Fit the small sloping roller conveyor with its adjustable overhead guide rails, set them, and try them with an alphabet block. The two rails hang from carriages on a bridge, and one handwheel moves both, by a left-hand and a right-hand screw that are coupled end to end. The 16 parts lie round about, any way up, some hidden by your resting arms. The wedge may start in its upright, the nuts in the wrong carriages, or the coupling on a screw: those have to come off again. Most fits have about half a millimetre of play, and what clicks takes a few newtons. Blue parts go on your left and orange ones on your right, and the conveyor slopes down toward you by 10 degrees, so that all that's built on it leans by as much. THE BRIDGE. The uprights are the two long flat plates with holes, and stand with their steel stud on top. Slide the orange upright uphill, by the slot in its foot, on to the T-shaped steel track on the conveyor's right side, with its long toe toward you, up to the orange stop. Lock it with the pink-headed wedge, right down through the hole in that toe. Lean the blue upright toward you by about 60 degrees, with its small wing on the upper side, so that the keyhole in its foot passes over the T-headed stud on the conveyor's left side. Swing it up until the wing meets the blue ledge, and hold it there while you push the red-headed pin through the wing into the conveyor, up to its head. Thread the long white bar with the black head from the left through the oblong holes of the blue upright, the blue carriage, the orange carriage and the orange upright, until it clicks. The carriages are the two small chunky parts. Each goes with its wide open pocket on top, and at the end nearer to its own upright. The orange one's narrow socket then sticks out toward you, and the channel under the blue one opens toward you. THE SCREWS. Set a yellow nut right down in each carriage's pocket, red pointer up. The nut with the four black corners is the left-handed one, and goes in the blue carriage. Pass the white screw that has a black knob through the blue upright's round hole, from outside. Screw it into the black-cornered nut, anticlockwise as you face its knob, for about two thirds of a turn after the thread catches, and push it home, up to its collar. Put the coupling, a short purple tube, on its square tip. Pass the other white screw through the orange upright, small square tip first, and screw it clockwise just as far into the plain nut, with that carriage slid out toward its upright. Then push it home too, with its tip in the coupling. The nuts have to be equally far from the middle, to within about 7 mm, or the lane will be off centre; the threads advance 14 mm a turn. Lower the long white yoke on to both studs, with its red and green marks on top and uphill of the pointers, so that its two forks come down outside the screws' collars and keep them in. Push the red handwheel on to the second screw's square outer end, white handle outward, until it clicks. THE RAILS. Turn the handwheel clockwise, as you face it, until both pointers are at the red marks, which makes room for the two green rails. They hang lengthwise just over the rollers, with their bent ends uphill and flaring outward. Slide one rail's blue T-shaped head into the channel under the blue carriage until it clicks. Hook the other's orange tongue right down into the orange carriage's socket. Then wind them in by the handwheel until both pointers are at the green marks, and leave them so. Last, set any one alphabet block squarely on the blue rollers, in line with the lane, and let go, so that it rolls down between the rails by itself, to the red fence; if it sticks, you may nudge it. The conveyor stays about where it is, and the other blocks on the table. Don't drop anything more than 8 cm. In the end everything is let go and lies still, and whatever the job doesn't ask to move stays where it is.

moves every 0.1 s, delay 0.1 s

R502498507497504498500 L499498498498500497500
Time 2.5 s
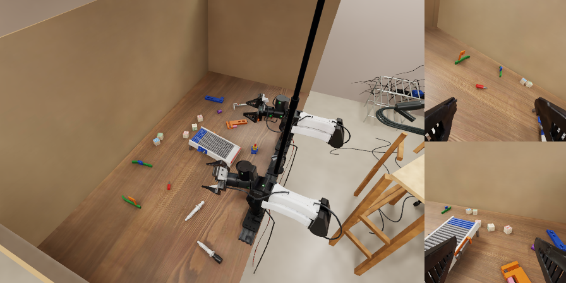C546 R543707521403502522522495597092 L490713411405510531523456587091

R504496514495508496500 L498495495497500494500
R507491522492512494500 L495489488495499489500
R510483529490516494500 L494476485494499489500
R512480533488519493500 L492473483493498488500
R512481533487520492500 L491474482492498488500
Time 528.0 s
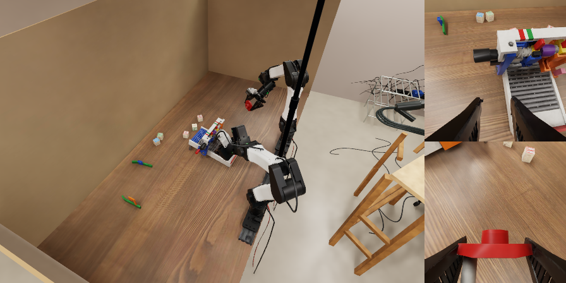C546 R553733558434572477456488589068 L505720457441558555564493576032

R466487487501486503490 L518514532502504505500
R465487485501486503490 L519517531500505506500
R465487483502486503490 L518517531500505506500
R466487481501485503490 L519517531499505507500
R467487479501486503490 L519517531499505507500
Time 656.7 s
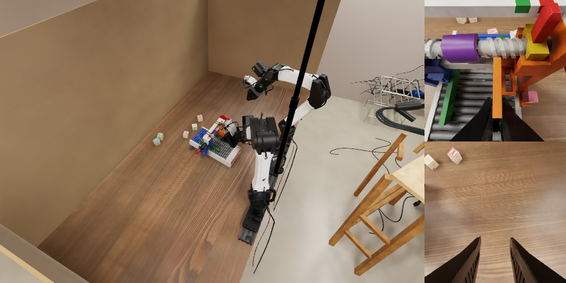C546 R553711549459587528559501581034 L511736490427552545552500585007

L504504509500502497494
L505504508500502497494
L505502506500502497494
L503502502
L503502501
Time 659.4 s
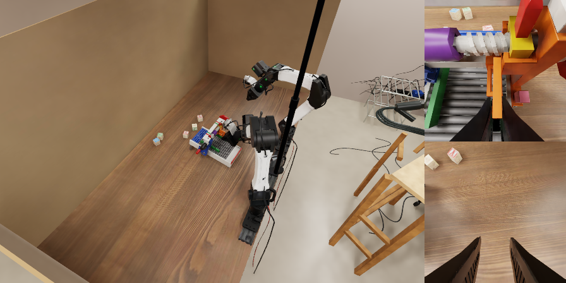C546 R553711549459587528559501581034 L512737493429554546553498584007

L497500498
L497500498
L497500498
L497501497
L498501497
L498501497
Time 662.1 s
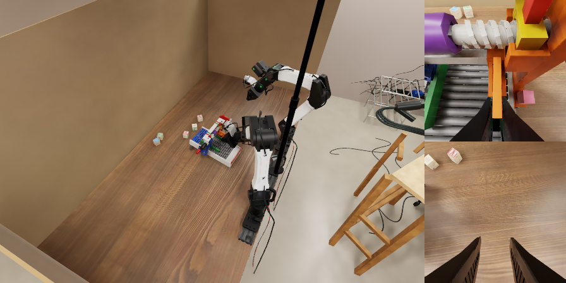C546 R553711549459587528559501581034 L511740493428553545553498585007

L502513499497503497494
L503514499496503496494
L504514499496503496494
L504513499497503496494
L504512499497503496494
L504513499497503496494
L504513499497503496494
L504513499497503496494
L504512499497502497494
L503511499497502497494
L503511499497502497494
R495503495500493499500 L503504499499501499516
R489505489499486498500 L502498500500500500516
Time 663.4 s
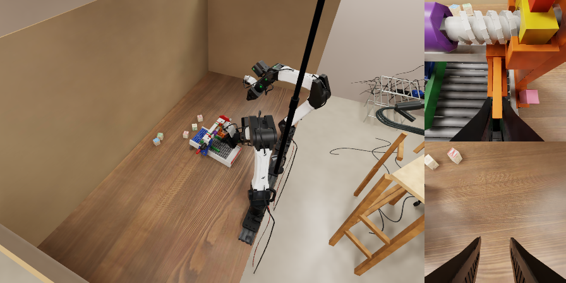C546 R552711549459587528557501582034 L511741493429554545553499585015

R486507486499480497500 L512488495502500500512
R483506483499476497500 L522476492505500500500
R486502486500480498500 L522474492506500499500
R485499486501478499500 L519465489508507502500
R483497486502475500500 L513456486510513505500
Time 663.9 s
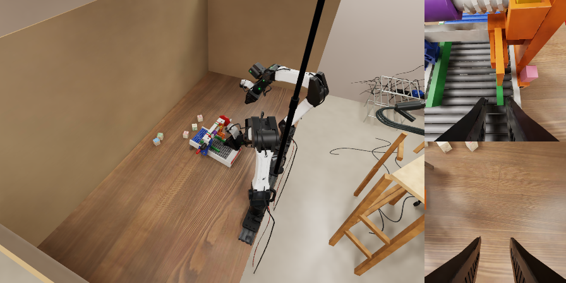C546 R548714544458589517536499593034 L517740487432556547557500582021

R482496485502474500500 L508450479510515506500
R483496485502475500500 L503450476508515508500
R484496486502477501500 L500454475507513508500
R484496486501478501500 L499459472507512507500
R485496485501477501500 L498461470508511506500
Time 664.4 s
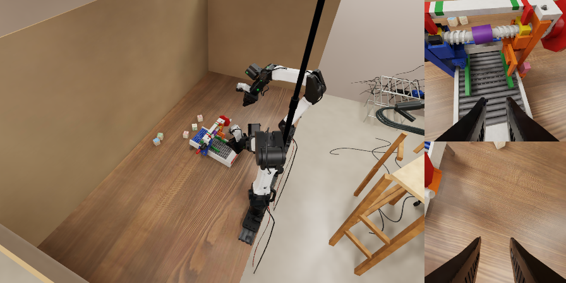C546 R544715540457590508511497599034 L519729476439550561570498571021

R485496487501479502500 L499464473508510505500
R486496486501479503500 L495467472507507503500
R486496486501479503500 L492472469504505501500
R486495486501479502500 L490474470505503499500
R486495486501480503500 L487471473505501498500
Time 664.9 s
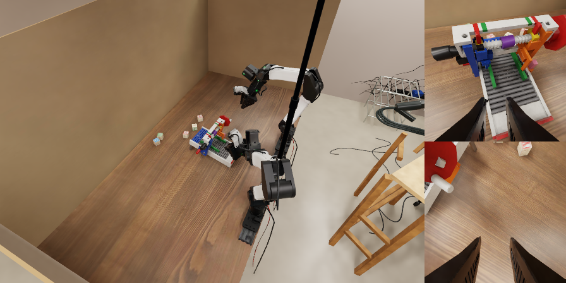C546 R540716536457590498485495599034 L515721459443548567575497566021

R486495486501480503500 L484470473504498496500
R487496485500480503500 L482467474503497495500
R489496488500484503500 L487462489507498498500
R489496488500484503500 L486458490508498499500
R488495487500483504500 L484465481504497498500
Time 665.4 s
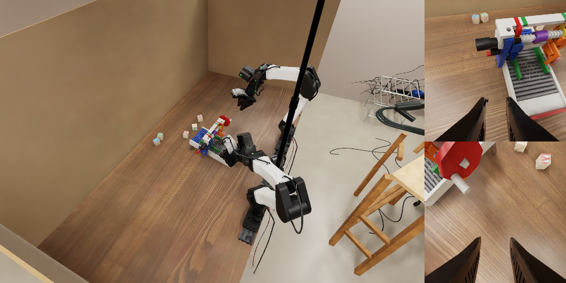C546 R537717532458590490465494594034 L508720446444559558569494572021

R487496485500482504500 L479465472502495497500
R490496488499486503500 L485464485505498500500
R490496487499485503500 L484466486504498501500
R489496487499484504500 L482470481500497499500
R488496485499481505500 L476471473498495498500
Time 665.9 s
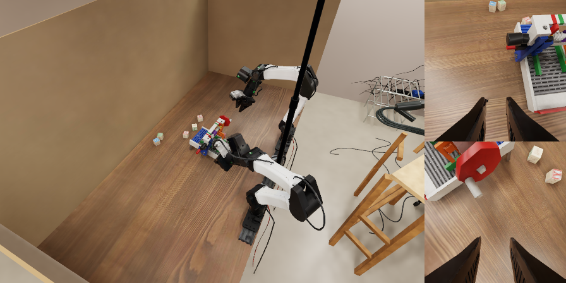C546 R535717529458590484451492587034 L502719434445568548561493579021

R490495488499485504500 L482471485
R490495487499485504500 L483471485500499502500
R490495486499485505500 L481471480499497501500
R489497485499483505500 L474469472498494501500
R491496487499485504500 L478470480499496503500
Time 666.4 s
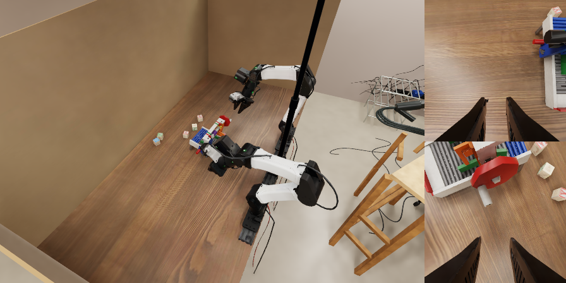C546 R533718526459589478437490577034 L494717422448577537551493586021

R490496486499485504500 L479471479498496503500
R489496485499484505500 L479472474497495502500
R489497484498483506500 L475472468496492501500
R491497487498486505500 L479473477497495503500
R492496488499487504500 L481477480497496503500
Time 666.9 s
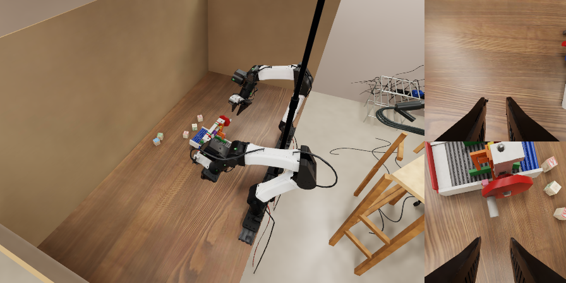C546 R530718522461587471424487564034 L487715409452584525540495592021

R492495488499489504500 L483479481497496502500
R492495489499490504500 L482480480497495502500
R493496490499491503500 L483480483498496503500
R493496491498492503500 L485480486498496504500
R494496492498494502500 L488480491499498505500
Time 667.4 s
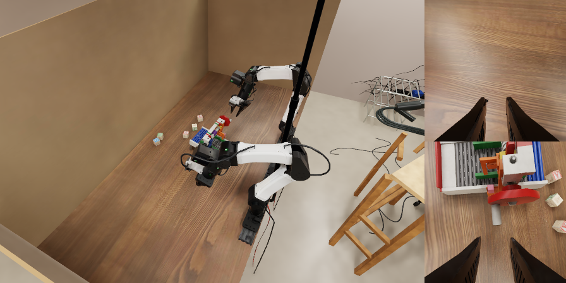C546 R529719520462587469419484556034 L484715402457588519533496594021

R493498492498495502500 L490479495499499506500
R492500492498496503500 L491479498500499507500
R492503492498496502500 L492479499500500507500
R492505492498496502500 L492479499500500507500
R493507491497496502500 L492479499500499507500
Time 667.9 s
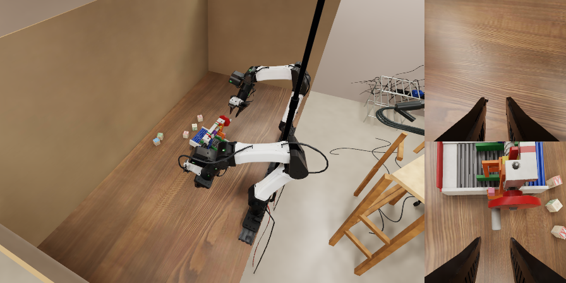C546 R527719519462587468417483553034 L483714401457588518533497594021

R495507491497497501500 L494483499500499506500
R499507491496497500500 L497489499500499504500
R500507491496498499500 L499492499500499503500
R500506492496498499500 L499494499
R501506492496498499500 L500497499
